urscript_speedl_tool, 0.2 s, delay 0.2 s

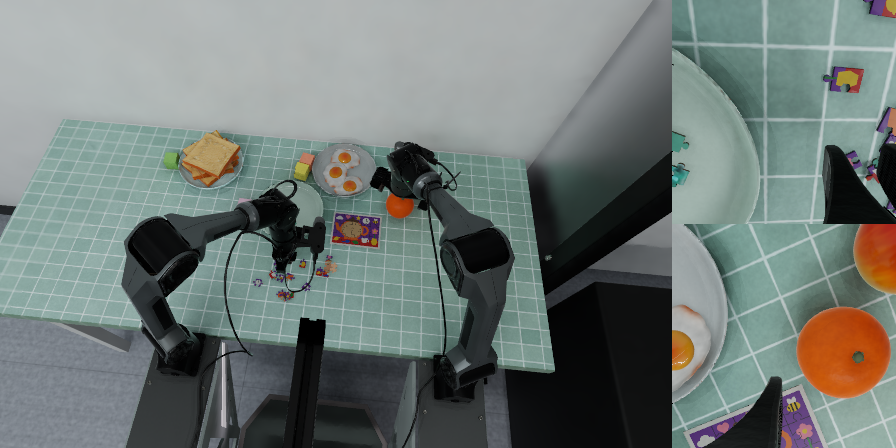R 180 878 543, 12 97 22, 88 0 -48, 99. L -101 930 400, -1 100 -1, -8 -1 -100, 23. Camera 979, 2 89 46, 100 -2 0

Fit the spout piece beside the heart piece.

speedl(in_tool([0.000, 0.000, 0.000, 0.00, 0.00, 0.00]), a=5) # right
rq_move(0) # right
speedl(in_tool([0.004, 0.024, 0.032, 0.01, 0.04, 0.11]), a=5) # left
rq_move(194) # left
